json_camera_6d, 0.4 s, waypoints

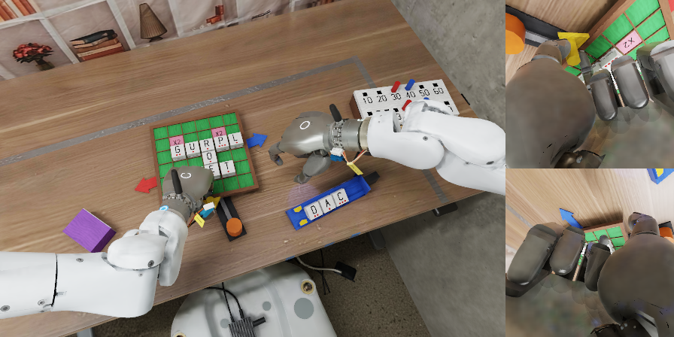R 79 2 725, 0 44 90, 66 67 -33, 40, tips -65 -139 231, -61 -188 232, -30 -138 133, -6 -138 135, 8 -150 123. L -96 76 771, 1 45 89, -26 -86 44, 14, tips -59 153 217, -61 177 219, -35 150 122, -17 156 123, 5 158 114. Camera 783, 0 -44 -90
{"right": {"position": [0.079, 0.002, 0.725], "rotation": [0.750, -0.594, 0.292, 0.662, 0.674, -0.328], "gripper": 0.040, "thumb": [-0.065, -0.139, 0.231], "index": [-0.061, -0.188, 0.232], "middle": [-0.030, -0.138, 0.133], "ring": [-0.006, -0.138, 0.135], "little": [0.008, -0.150, 0.123]}, "left": {"position": [-0.096, 0.076, 0.771], "rotation": [-0.967, 0.230, -0.110, -0.255, -0.863, 0.436], "gripper": 0.014, "thumb": [-0.059, 0.153, 0.217], "index": [-0.061, 0.177, 0.219], "middle": [-0.035, 0.150, 0.122], "ring": [-0.017, 0.156, 0.123], "little": [0.005, 0.158, 0.114]}}

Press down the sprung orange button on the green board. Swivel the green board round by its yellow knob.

{"right": {"position": [0.079, 0.001, 0.726], "rotation": [0.750, -0.594, 0.290, 0.661, 0.675, -0.326], "gripper": 0.042, "thumb": [-0.065, -0.139, 0.231], "index": [-0.061, -0.187, 0.232], "middle": [-0.030, -0.138, 0.133], "ring": [-0.006, -0.138, 0.135], "little": [0.008, -0.150, 0.123]}, "left": {"position": [-0.094, 0.071, 0.772], "rotation": [-0.967, 0.227, -0.117, -0.256, -0.867, 0.429], "gripper": 0.034, "thumb": [-0.065, 0.145, 0.220], "index": [-0.065, 0.186, 0.221], "middle": [-0.035, 0.150, 0.122], "ring": [-0.017, 0.156, 0.123], "little": [0.005, 0.158, 0.114]}}
